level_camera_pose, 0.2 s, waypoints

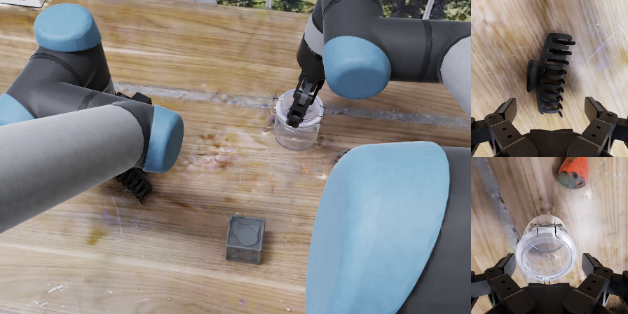R 112 704 592, -16 99 5, -37 -1 -93, 85. L -212 753 513, 0 100 -1, -53 0 -85, 85. Camera 796, 0 83 56, 100 0 0
R528676398484599505463499407085 L447688378500600499447500415085

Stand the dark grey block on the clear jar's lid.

R534668393490599504451499413085 L452680375500600500447500415085
